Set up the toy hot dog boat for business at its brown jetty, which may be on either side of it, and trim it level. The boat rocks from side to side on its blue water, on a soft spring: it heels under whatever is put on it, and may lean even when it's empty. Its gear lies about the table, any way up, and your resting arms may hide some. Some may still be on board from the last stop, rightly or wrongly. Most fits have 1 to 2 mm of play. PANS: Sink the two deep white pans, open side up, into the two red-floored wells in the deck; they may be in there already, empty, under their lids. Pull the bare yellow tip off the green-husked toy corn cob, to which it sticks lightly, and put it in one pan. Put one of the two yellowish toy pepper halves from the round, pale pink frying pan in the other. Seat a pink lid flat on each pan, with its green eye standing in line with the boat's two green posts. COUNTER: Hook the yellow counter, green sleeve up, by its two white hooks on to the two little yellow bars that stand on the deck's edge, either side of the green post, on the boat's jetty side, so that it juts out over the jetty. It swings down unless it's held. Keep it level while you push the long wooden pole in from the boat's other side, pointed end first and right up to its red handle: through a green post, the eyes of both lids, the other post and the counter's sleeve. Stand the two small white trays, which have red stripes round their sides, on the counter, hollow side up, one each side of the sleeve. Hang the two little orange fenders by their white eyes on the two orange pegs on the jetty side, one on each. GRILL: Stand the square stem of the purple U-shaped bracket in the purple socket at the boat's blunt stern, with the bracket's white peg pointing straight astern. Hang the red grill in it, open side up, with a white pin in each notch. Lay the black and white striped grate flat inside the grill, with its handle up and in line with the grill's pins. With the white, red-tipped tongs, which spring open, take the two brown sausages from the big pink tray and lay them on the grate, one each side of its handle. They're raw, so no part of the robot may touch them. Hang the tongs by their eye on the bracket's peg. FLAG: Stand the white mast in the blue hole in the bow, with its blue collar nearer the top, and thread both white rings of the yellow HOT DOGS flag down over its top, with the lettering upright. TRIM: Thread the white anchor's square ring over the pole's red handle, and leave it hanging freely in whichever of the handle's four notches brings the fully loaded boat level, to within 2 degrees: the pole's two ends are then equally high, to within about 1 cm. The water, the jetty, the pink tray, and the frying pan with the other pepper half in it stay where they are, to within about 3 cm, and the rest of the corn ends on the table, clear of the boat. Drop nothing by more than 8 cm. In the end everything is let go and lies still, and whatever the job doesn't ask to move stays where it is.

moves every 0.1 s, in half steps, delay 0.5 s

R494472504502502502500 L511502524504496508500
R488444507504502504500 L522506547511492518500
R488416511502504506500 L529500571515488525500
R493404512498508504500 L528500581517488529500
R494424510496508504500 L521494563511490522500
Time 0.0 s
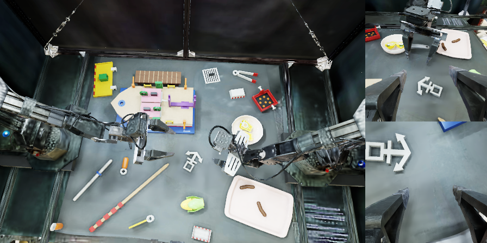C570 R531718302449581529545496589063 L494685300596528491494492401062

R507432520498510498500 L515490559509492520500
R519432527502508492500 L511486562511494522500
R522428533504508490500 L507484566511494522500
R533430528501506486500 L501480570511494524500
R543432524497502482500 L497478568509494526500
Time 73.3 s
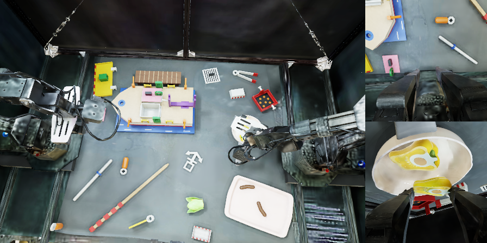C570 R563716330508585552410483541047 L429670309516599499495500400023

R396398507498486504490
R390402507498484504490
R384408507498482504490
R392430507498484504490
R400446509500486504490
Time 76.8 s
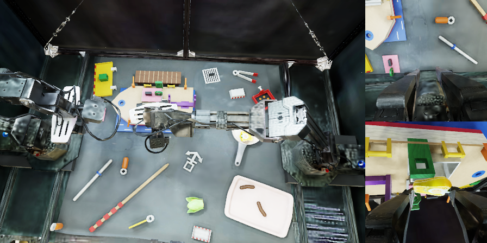C570 R472699339481585550402488484047 L429670309516599499495500400023

R494478504
R494478502
R494476502
R494476502
R494476502
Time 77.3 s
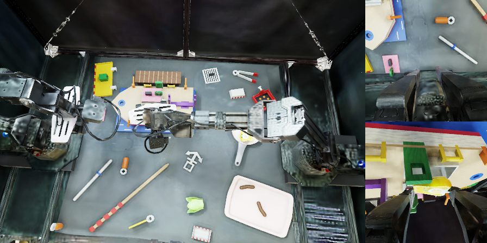C570 R471700339480584550402487482047 L429670309516599499495500400023

R494478502
R494480500
R496482500
R496482502
R496486500
R498490500
R498494498
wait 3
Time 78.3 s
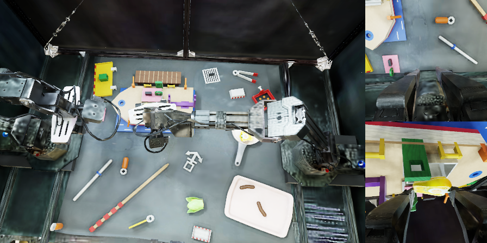C570 R471699340479584551403486482047 L429670309516599499495500400023

hold
R500506500
R500510500
R498514500
R500514500
R502520500
R502526500
R504530500
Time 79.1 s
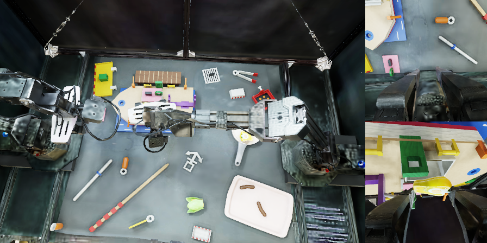C570 R470698340478583551403485482047 L429670309516599499495500400023

R504532500
R506530498
R508530500500500494490
R508530500500500494490
R508528500500500494490
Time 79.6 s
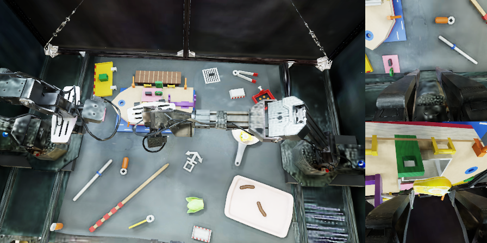C570 R469698340476583551403483482047 L429670309516599499495500400023

R506528498500500494490
R504524500
R504520500
R502514500
R502508498
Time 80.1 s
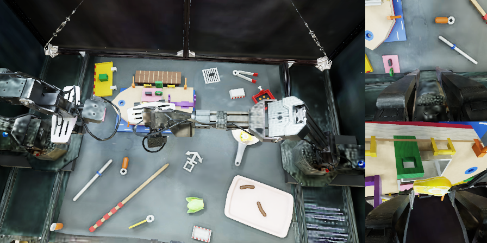C570 R469698340476583551403483482047 L429670309516599499495500400023

hold
hold
hold
hold
R498498500500500500514
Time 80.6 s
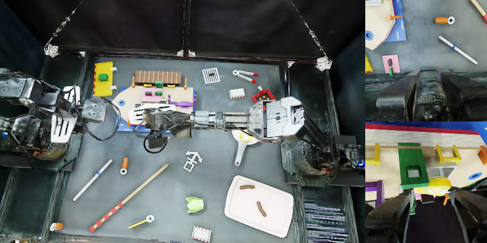C570 R470701340478583551403485482047 L429670309516599499495500400023

R498498500500498500511
R498500500500498500506
hold
hold
hold
R502482500
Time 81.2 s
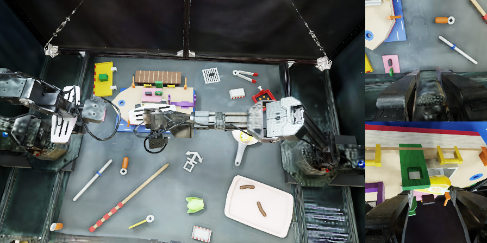C570 R470702340478583551403485482054 L429670309516599499495500400023

R504464500500500500500
R502434500
R498404500
R496418500
R496440500500502506500
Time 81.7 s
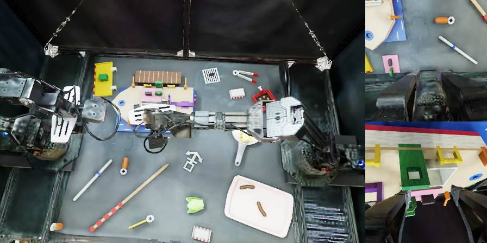C570 R470702340478583551403485482057 L429670309516599499495500400023

R496462500
R496470500
R496474500
R496476500
R498478498
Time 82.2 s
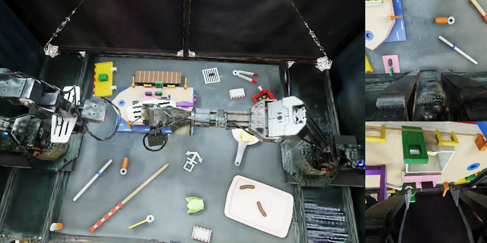C570 R471694340480584551402488482057 L429670309516599499495500400023

R498482500
R498488500
R500494502
hold
hold
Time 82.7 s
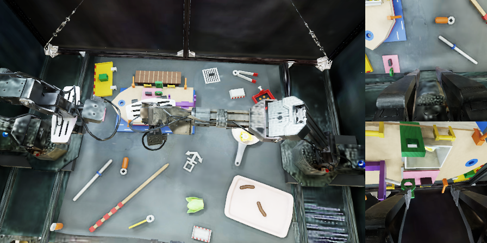C570 R470692340480584551402487483057 L429670309516599499495500400023

hold
hold
R514494493496508502500 L505522520502500502500
R530488491490516506500 L510542542504500506500
R532490491490514504500 L508548546504498508500
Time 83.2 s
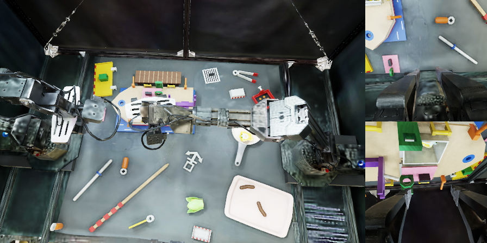C570 R470690340478583551403485483057 L429670309516599499495500400023

R536490490490516504500 L502552548502496508500
R540486490488520507500 L496560550502498508500
R544480490488524509500 L493566558502498510500
R532490495490516504500 L494550542502498508500
R534490494490516504500 L486550541500498508505
R542492492488520507500 L480556545500500508505
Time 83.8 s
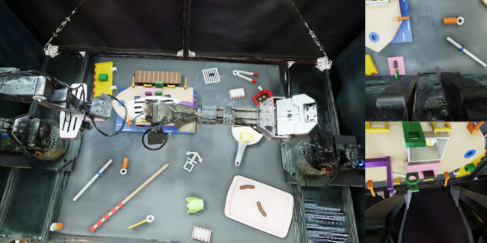C570 R474686339478584549402481490057 L431676315514599501494502400023

R546486490488524507500 L475564555500498508500
R536492490490518504500 L480550541500496506500
R536496490490518504500 L474550535498498506500
R541496488488520505500 L466556536498500508500
R547492488486524507500 L458564544496498508500
